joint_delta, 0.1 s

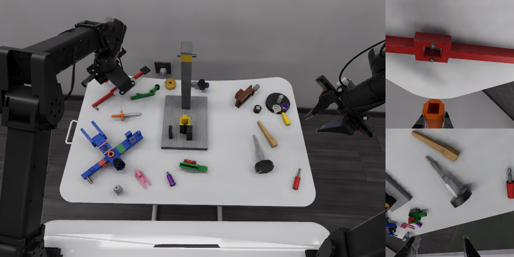R joints -14 100 79 -74 -25 25, 306 -309 187, 1 44 -90, -66 -67 -34, 38. L joints -9 144 120 -51 -24 120, 543 280 55, 26 35 -90, -80 60 0, 16. Camera 0 -1 700, 48 -2 -88, 1 -100 3

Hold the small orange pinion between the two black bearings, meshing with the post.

R500500500500500500501 L498493502492498497484
